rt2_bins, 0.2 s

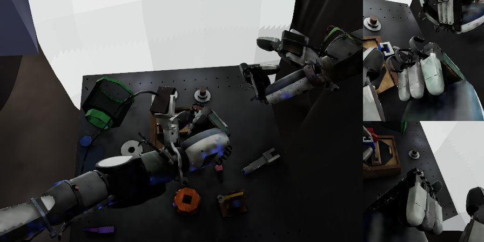R 615 -172 155, 88 13 -45, 43 -60 68, 44, tips 39 105 68, 42 36 74, 23 74 2, 36 73 -13, 47 71 -29. L 501 -22 112, 77 -3 -64, -7 -100 -4, 11, tips 34 -89 74, 32 -49 76, 25 -73 17, 41 -70 5, 56 -67 -8. Camera 160 47 690, 50 -6 -86, -13 -99 0

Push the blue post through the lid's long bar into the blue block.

0 128 128 128 128 128 128 122 128 128 128 128 128 128 128 128 128 128 128 128 128 128 128 128 127 128 129 128 128 255 128 128 128 128 128 128 128 128 128 128 128 128 128 128 128
